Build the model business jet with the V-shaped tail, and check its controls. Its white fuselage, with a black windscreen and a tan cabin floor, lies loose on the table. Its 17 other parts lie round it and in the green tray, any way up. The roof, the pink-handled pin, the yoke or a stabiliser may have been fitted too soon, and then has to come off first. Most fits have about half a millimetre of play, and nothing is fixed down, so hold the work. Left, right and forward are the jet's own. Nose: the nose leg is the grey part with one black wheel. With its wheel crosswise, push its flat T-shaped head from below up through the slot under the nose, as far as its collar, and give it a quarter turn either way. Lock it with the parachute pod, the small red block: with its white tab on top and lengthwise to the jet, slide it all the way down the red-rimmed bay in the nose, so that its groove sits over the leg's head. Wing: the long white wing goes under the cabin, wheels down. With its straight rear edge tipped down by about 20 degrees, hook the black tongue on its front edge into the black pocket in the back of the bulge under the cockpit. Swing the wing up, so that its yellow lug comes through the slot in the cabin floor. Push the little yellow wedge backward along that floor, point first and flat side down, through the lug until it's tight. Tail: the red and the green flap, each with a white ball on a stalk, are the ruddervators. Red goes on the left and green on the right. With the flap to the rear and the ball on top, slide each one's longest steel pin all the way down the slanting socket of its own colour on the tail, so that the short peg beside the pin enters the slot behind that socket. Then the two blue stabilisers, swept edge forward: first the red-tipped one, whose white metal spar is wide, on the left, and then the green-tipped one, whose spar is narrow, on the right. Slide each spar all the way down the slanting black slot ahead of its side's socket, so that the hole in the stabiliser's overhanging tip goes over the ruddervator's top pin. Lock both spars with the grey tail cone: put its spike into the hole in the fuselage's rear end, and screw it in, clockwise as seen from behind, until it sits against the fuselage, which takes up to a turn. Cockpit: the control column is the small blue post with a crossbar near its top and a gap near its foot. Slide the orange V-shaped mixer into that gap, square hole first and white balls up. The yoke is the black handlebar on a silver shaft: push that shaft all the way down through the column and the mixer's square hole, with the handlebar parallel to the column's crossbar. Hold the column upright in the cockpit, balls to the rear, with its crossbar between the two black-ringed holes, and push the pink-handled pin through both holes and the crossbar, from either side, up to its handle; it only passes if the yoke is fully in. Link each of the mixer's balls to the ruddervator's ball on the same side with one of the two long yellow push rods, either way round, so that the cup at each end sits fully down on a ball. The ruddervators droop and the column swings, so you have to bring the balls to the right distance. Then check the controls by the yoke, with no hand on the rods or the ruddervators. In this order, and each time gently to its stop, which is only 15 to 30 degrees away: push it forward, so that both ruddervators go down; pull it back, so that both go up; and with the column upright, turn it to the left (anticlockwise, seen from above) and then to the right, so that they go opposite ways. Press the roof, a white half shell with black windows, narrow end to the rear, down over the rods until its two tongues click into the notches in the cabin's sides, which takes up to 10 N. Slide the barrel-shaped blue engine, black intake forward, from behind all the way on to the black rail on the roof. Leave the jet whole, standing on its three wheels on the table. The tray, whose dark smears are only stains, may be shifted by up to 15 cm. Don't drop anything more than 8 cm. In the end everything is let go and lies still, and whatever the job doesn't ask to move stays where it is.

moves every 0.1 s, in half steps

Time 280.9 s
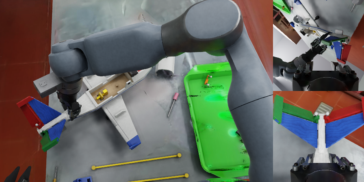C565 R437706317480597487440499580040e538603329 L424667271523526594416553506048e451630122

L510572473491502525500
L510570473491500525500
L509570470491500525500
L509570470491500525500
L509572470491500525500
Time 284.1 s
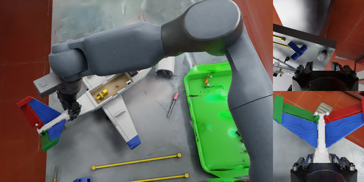C565 R437706317480597487440499580040e538603329 L427710254501552585406528484048e466626120

L499498502497466448500
L500500500495456436500
L498500499493454432500
L499498502494454433500
L498498503494452433500e502506501
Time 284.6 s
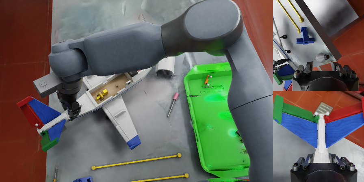C565 R437706317480597487440499580040e538603329 L426712253499557582452572449048e473631121

L499498502494452433500e479488496
L504502498493454435500
L501504498493452435500
L500500500495450436500e485492498
L498500499494448437500e479486496
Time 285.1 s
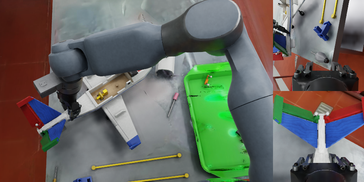C565 R437706317480597487440499580040e538603329 L426714251498562578529575441048e471630121

L502504497492448436500
L501502498494448437500
L500500500494446437500
L497500501496446439500
L499498502497454448500
